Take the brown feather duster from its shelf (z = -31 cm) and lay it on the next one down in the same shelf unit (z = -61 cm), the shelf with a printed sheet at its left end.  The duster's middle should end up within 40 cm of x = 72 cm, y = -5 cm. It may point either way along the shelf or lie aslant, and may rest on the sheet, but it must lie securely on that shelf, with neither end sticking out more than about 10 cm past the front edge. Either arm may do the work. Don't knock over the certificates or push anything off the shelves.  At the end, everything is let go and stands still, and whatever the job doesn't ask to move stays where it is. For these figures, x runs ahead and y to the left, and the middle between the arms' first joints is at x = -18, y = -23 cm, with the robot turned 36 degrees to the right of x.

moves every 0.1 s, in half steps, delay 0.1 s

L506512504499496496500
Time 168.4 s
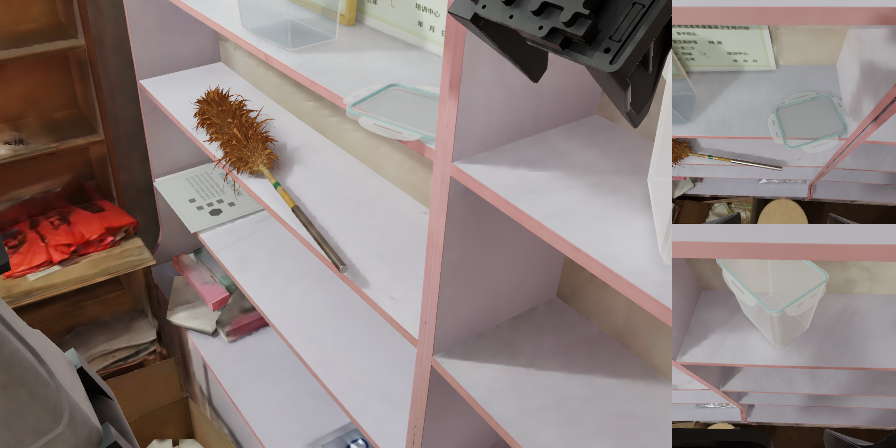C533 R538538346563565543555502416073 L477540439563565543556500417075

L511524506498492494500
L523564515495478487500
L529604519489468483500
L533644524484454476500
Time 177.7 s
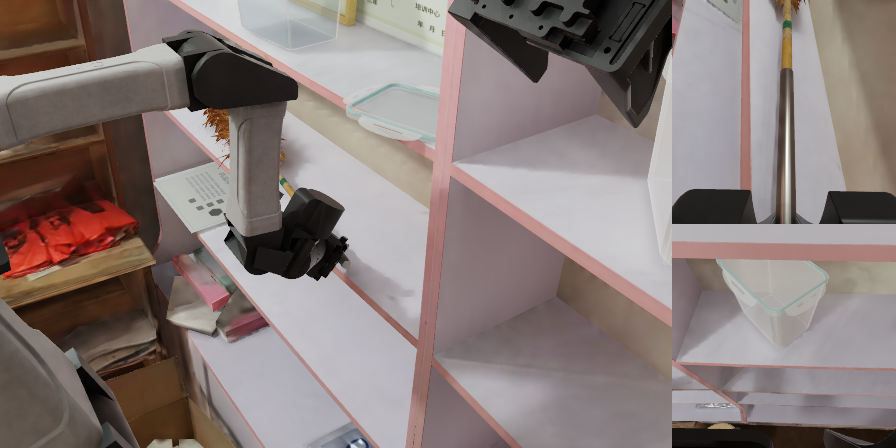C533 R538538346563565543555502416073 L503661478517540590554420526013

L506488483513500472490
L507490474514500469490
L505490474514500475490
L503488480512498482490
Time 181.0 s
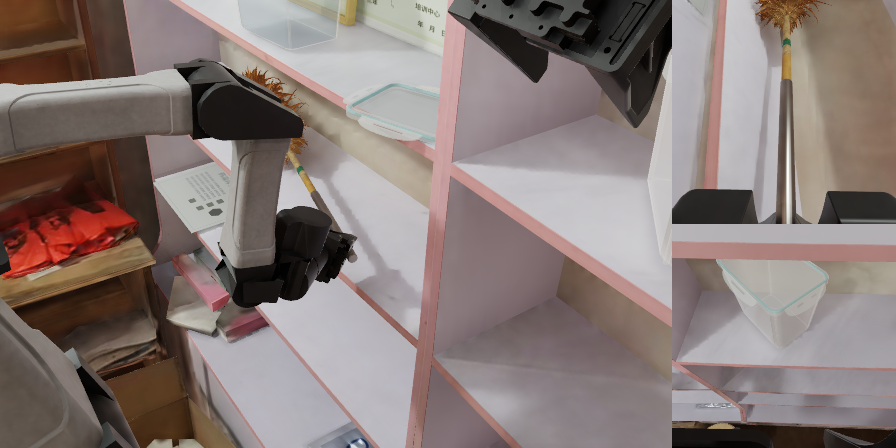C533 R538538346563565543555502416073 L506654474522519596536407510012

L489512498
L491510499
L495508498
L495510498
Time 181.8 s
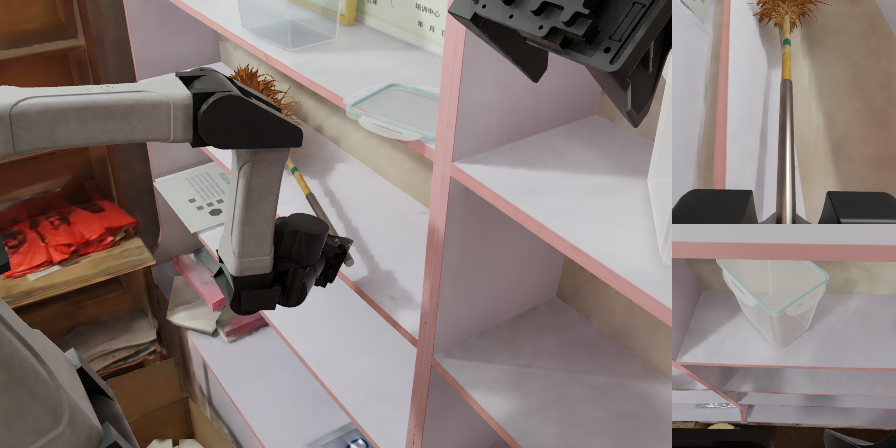C533 R538538346563565543555502416073 L505655474521519596537408510012

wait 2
L499500496
L496500495500498500490
L487500490500492500490
L477500485500488500490
L464500480500480500490
L454500475499474498490
L449496475499468498490
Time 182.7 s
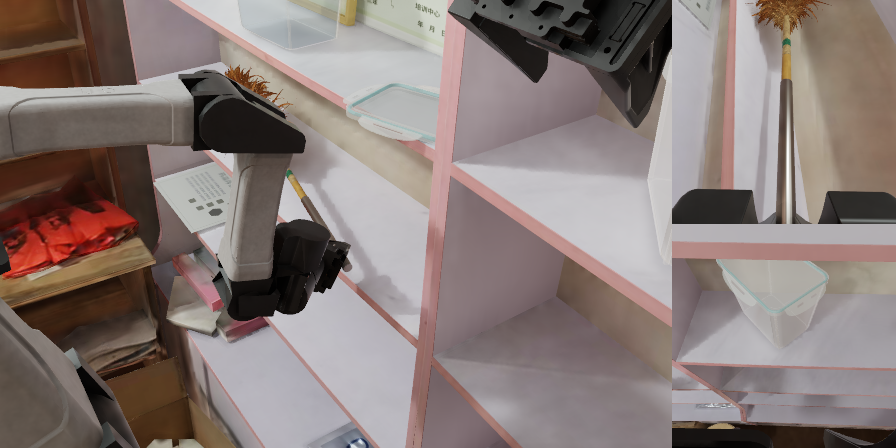C533 R538538346563565543555502416073 L502656470515518597537408511012

L448494477499466498490
L446502478497466497490
L448506482496466495490
L454530486495474491490
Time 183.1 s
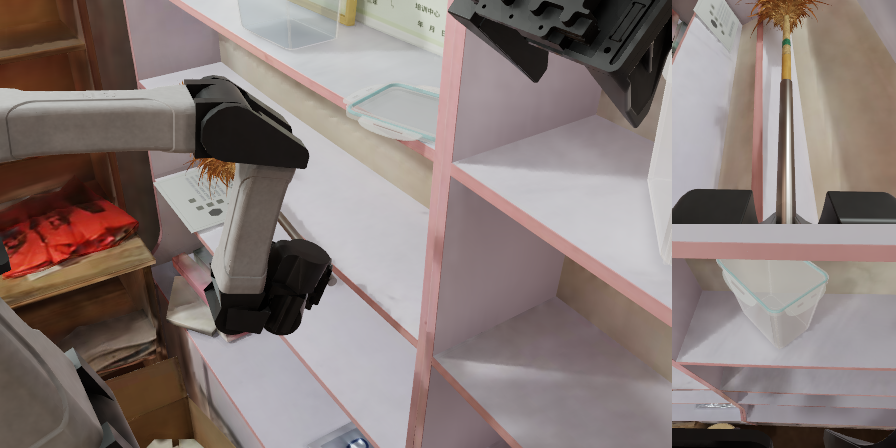C533 R538538346563565543555502416073 L495659465504519598536408517012

L459552488492480490490
L463578489487490490490
L456606485484496493490
L449624479480502499490
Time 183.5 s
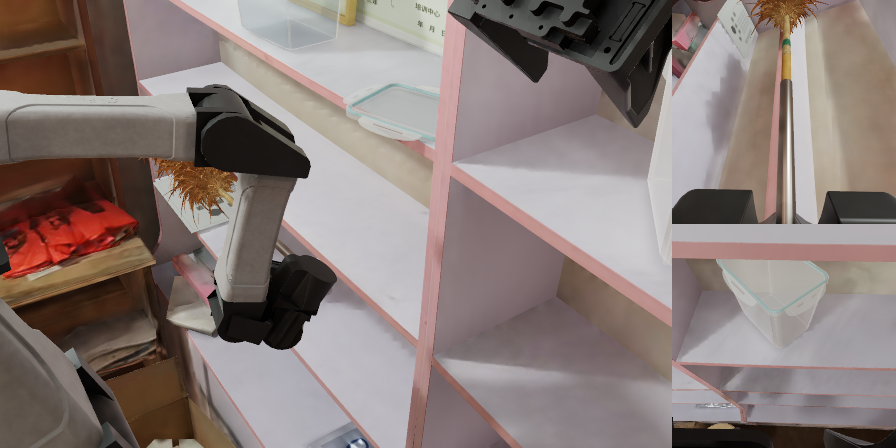C533 R538538346563565543555502416073 L491666463499522598524405521012

L453628478478506500490
L478610483478512500490
L502592489478518500490
L526566496480522504490
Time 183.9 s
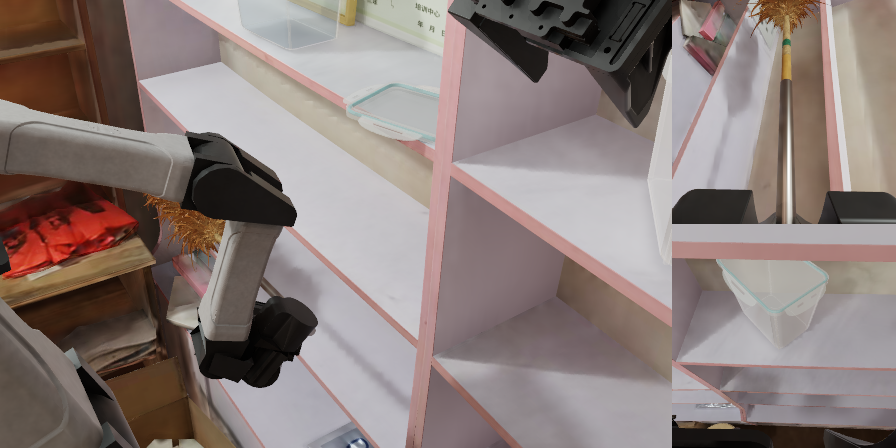C533 R538538346563565543555502416073 L487683459505530595524407528012

L540550499481526505490
L547542499483528511490
L549542498484530513490
L543550494484532519490
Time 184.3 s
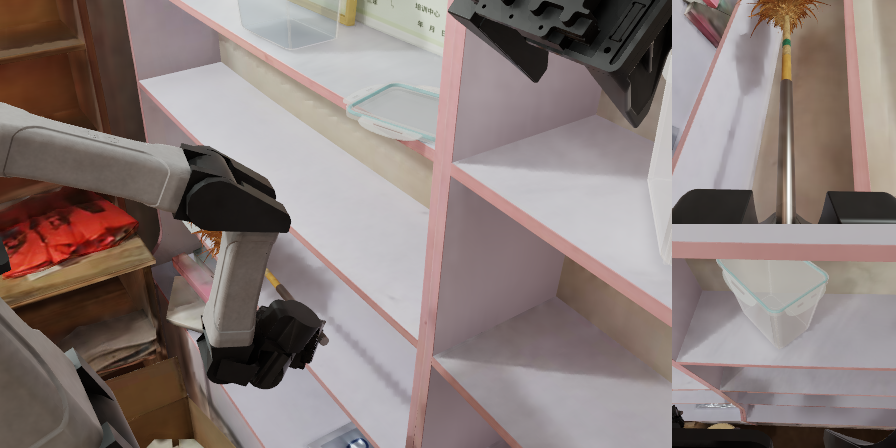C533 R538538346563565543555502416073 L495687460516534593524408530012

L536558493482532524490
L520570486481530535490
L507578484481526544490
L493582481483522550490
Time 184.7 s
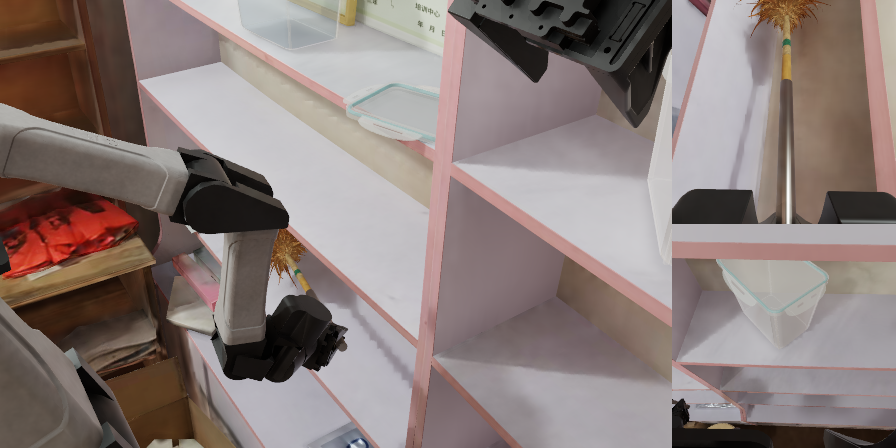C533 R538538346563565543555502416073 L503692460527541587535411531012

L481586479484520553490
L471584481482518554490
L467582481480520553490
L466572483473522547490
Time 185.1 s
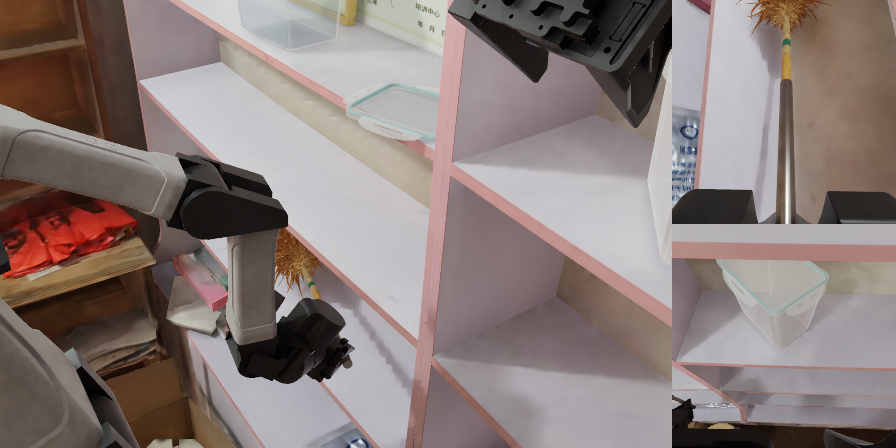C533 R538538346563565543555502416073 L505702458526552581557424530012

L467562487471524541490
L470552490466526535490
L480546486460526530490
L488544481453528527490
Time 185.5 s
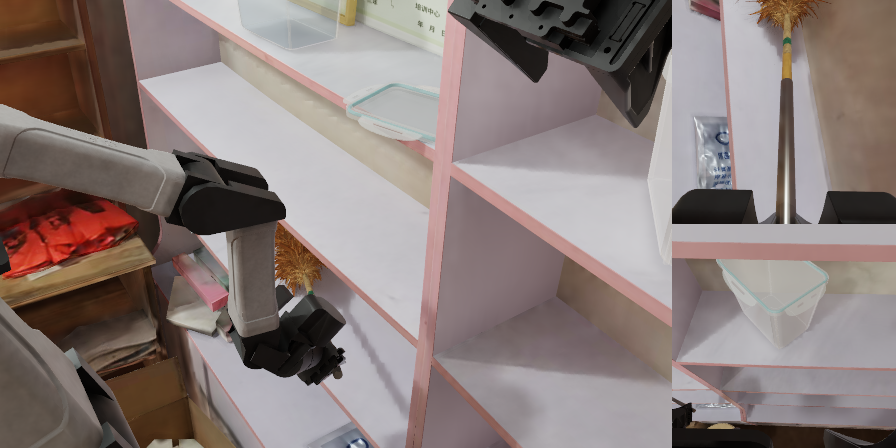C533 R538538346563565543555502416073 L502707458524560576571436528012

L494542474447528525490
L495538472447528523490
L493538466446526521490
L489534461450522520490
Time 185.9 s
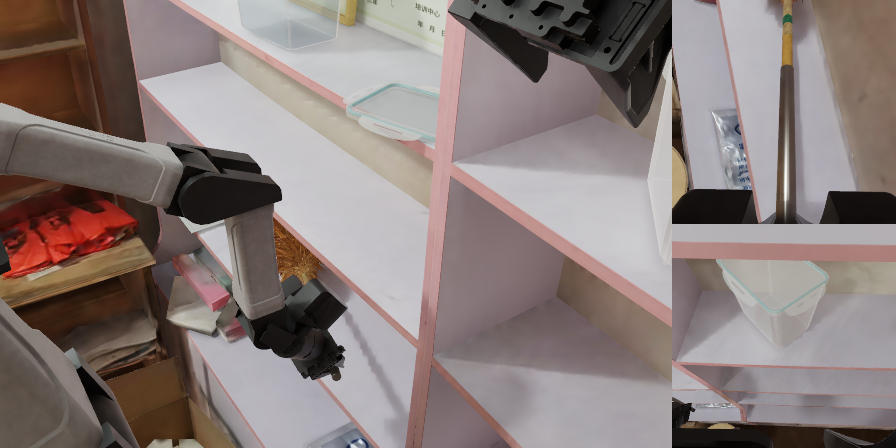C533 R538538346563565543555502416073 L501712460525571566581448526012

L490528459453520516490
L486526458458516514490
L486522458463512510490
L487518460469508508490
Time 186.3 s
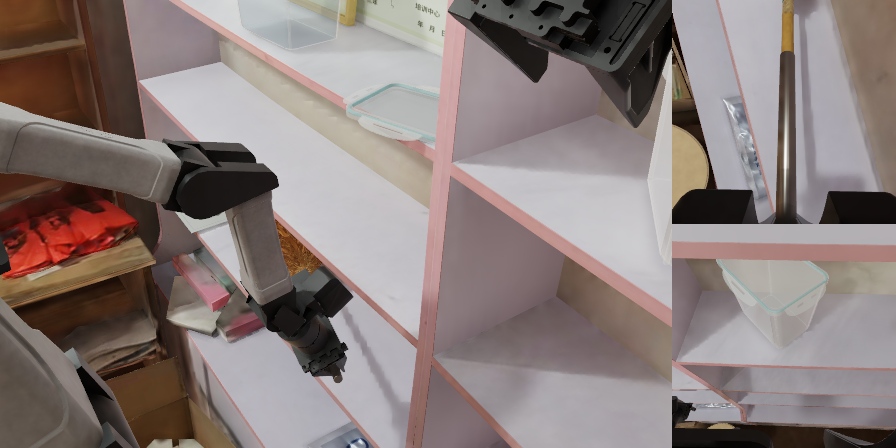C533 R538538346563565543555502416073 L502714460524581554587457525011

L485516461472506505490
L487516462475504503490
L491514465477502502490
L490512469479500502490
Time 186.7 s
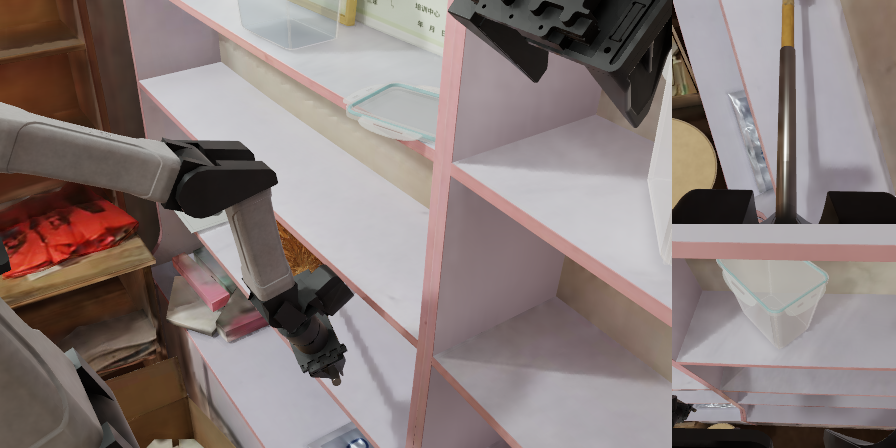C533 R538538346563565543555502416073 L501715458524583551588460524011

L492510473481500501490
L493508477485498499490
L492506486489496500490
L494502496494494500490
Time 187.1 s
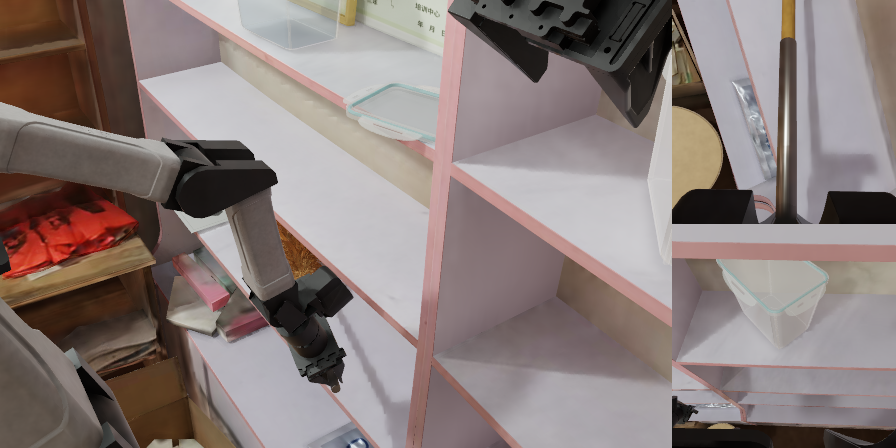C533 R538538346563565543555502416073 L501716455525586544589462525012

L494500502498494501490
L496498506
L497498508
L499496509
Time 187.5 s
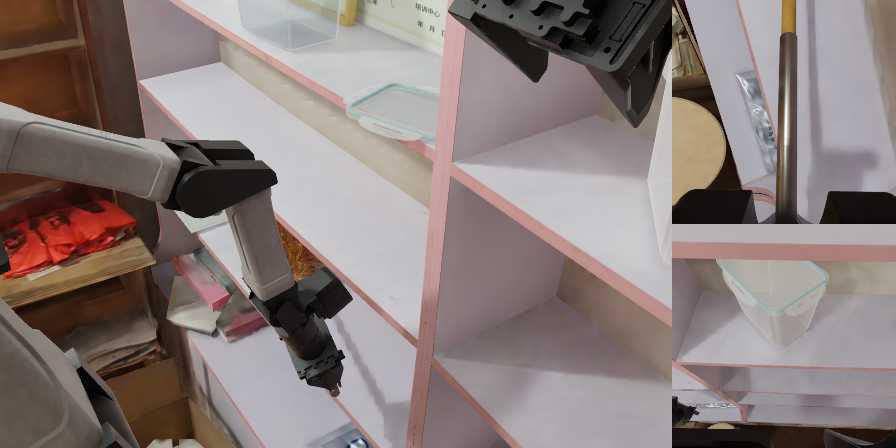C533 R538538346563565543555502416073 L500717454524587542589463527012

L499496509
L502496510
L504494511
L506494510
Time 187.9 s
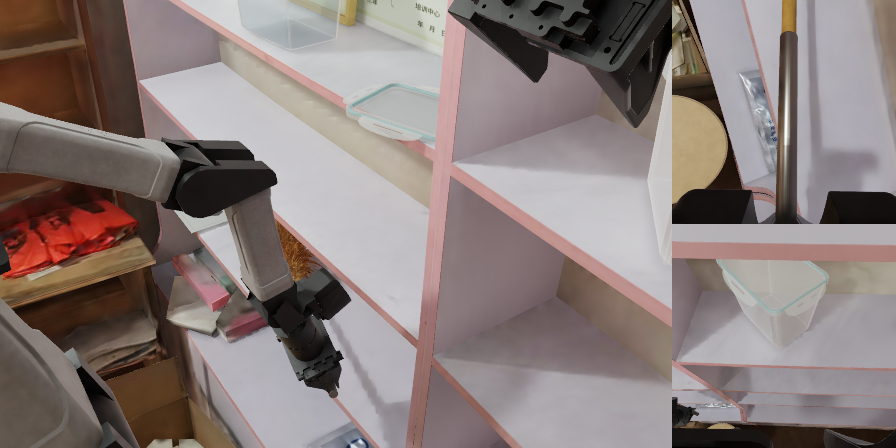C533 R538538346563565543555502416073 L499717453523588542588463529012

L505494509
L505494509
L507494508504502499540
L507494508504502499540
L507494508504502499540
L508494505504504499536
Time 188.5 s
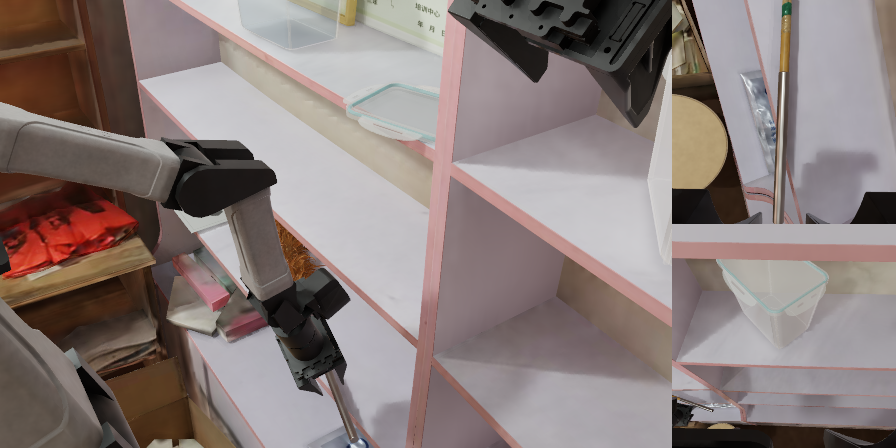C533 R538538346563565543555502416073 L499717454523588542588463530057

L510494505504504499517
L510494505504504499509
L508494505
L508496503
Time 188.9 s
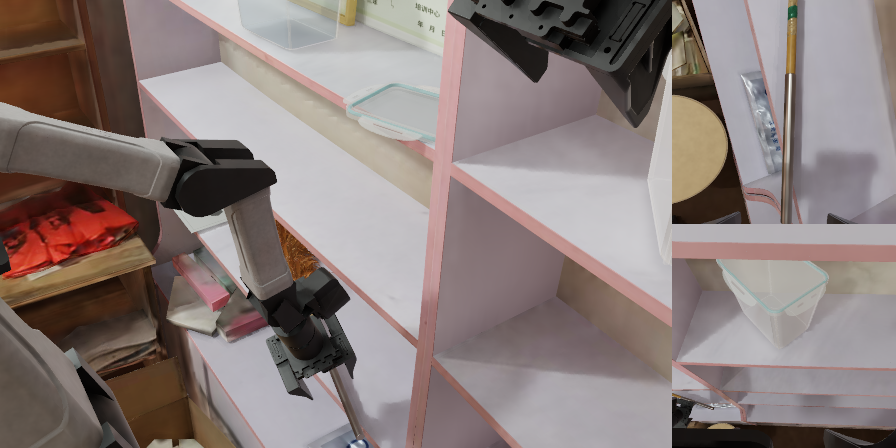C533 R538538346563565543555502416073 L499717454523588542588463530074

L508496503
L505498502
L504498500
hold
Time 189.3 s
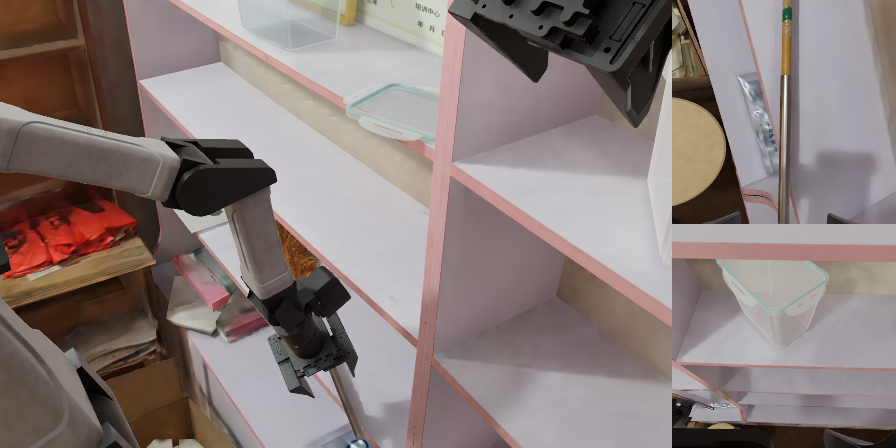C533 R538538346563565543555502416073 L500717455524587543588462528074

L493490494
L483480489
L460456475
L448436466
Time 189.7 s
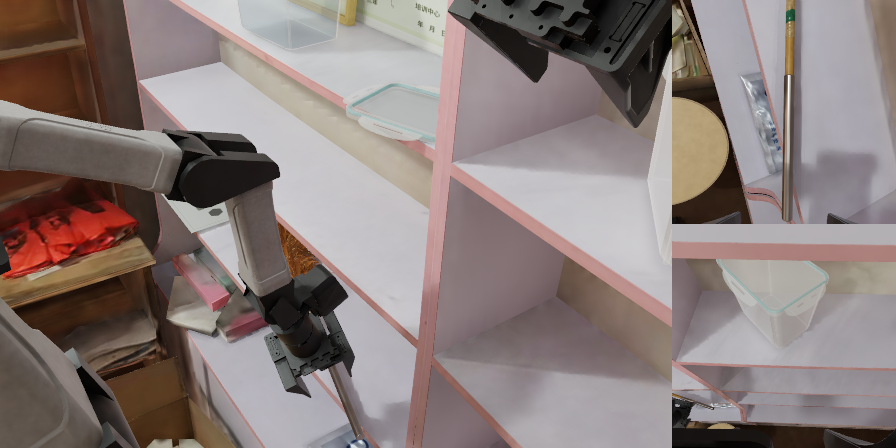C533 R538538346563565543555502416073 L496714452522588542589464529074

L445426463
L457426472505500492500
L480442486506500489500
L493458494507500491500
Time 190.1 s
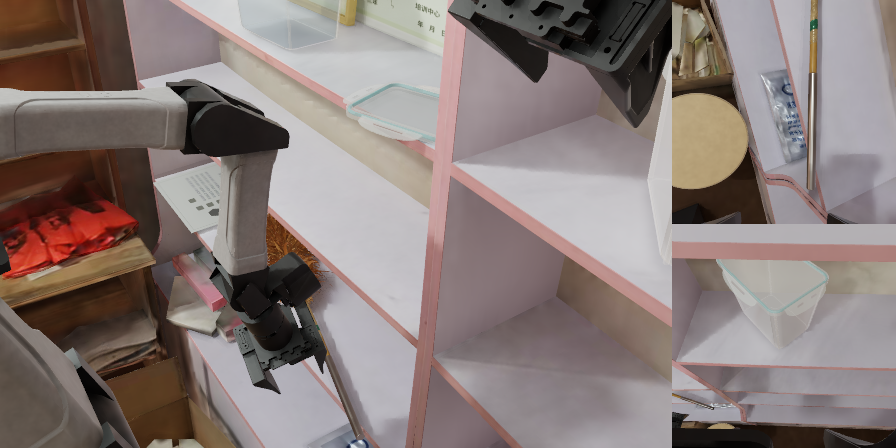C533 R538538346563565543555502416073 L485703445520589541590466529074

L507478502505500492500
L505490502504500494500
L503498503
hold
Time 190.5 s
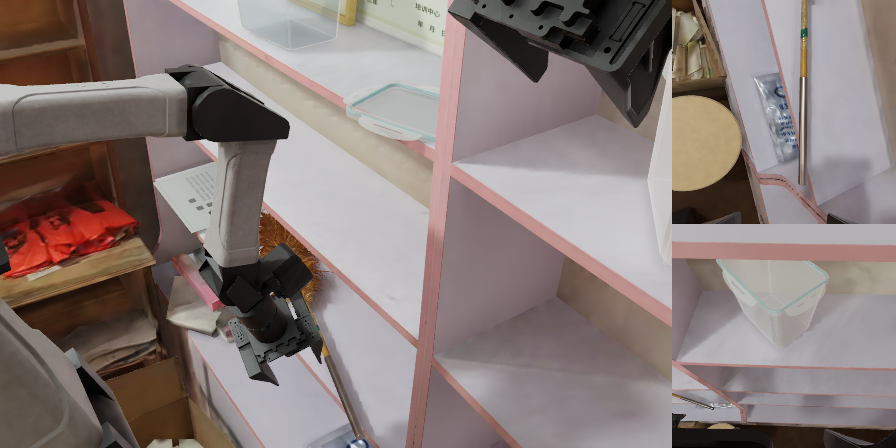C533 R538538346563565543555502416073 L486699446524587544588462528074

L494504496
L494504496
L493504494
L494504496
L494504496
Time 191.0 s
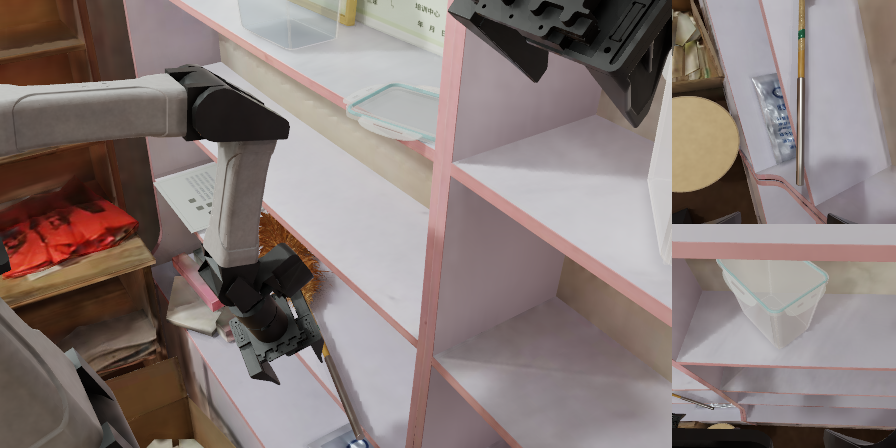C533 R538538346563565543555502416073 L486699446524587544588462528074

L495504498
L497502497
L497502497
L497502497
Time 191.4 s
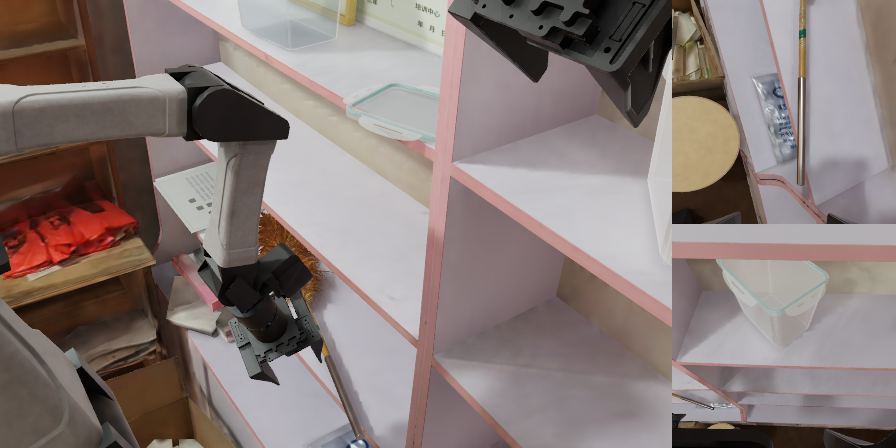C533 R538538346563565543555502416073 L486699446524587544588462528074

L497502499
hold
hold
hold
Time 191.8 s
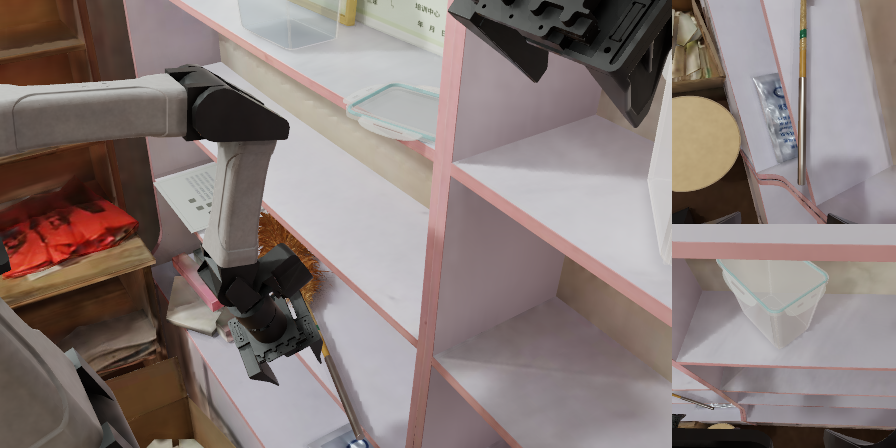C533 R538538346563565543555502416073 L486699446524587544588462528074

hold
hold
hold
hold
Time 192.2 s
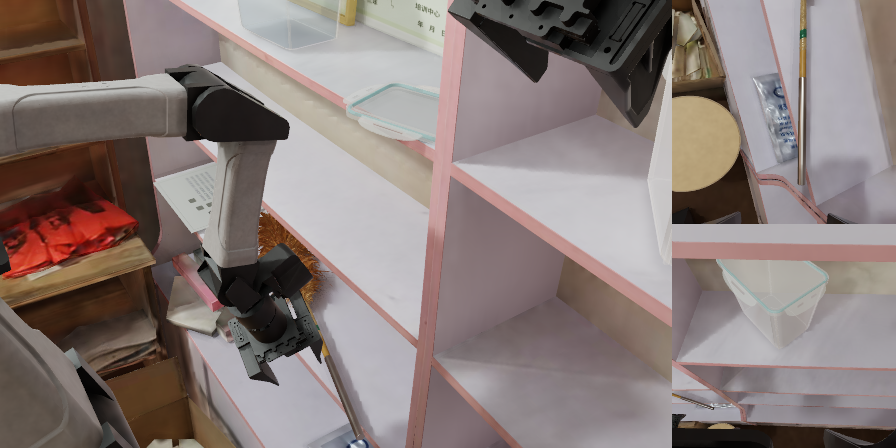C533 R538538346563565543555502416073 L486699446524587544588462528074

done
